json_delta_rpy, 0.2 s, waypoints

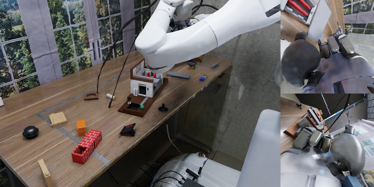R 569 -190 234, -21 93 32, -24 -36 90, 67, tips -78 -122 231, -77 -202 231, -38 -144 129, -10 -143 128, 2 -156 117. L 401 -70 234, 53 10 -84, 22 -97 2, 43, tips -67 138 224, -67 193 224, -30 148 125, -9 148 127, 6 160 114. Camera -58 863 550, 51 -71 -48, -81 -58 0

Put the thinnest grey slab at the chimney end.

{"right": {"position": {"x": -5.0, "y": 1.2, "z": 3.6}, "rotation": {"roll": -6.2, "pitch": -1.9, "yaw": 1.1}, "grip": 0.73, "thumb": {"thumb_x": 0.2, "thumb_y": -0.6, "thumb_z": 0.0}, "index": {"index_x": 0.3, "index_y": 0.6, "index_z": 0.0}, "middle": {"middle_x": 0.0, "middle_y": 0.0, "middle_z": -0.1}}, "left": {"position": {"x": 10.8, "y": 13.1, "z": -32.0}, "rotation": {"roll": 2.4, "pitch": 1.8, "yaw": 1.1}, "grip": 0.31, "index": {"index_x": 0.0, "index_y": -0.1, "index_z": 0.0}}}
